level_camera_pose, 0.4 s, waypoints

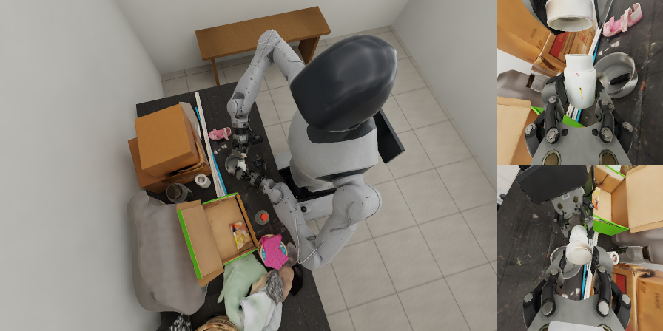R -40 969 355, 5 57 -82, -75 -52 -41, 47. L -51 1029 293, -81 20 55, 50 71 50, 47. Camera 1170, 0 96 29, 100 0 0
R490742339505557418425448459047 L487757323419520555550571550047

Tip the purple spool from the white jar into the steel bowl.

R489737343504557418425447460003 L480764322417532545544588519004
